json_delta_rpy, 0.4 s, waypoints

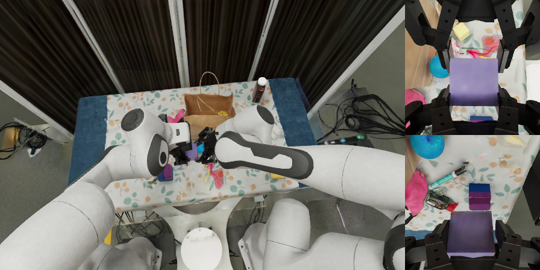R 343 -34 215, 0 62 -78, -100 0 0, 53. L 345 10 222, 1 -34 -94, -100 -1 -1, 45. Camera 61 -36 1045, 39 -3 -92, -11 -99 -2

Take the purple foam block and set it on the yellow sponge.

{"right": {"position": {"x": 2.7, "y": 0.4, "z": -0.4}, "rotation": {"roll": -0.1, "pitch": 0.3, "yaw": 0.1}, "grip": 0.35}, "left": {"position": {"x": 0.7, "y": 1.4, "z": -0.9}, "rotation": {"roll": 0.1, "pitch": 0.2, "yaw": 0.3}, "grip": 0.35}}
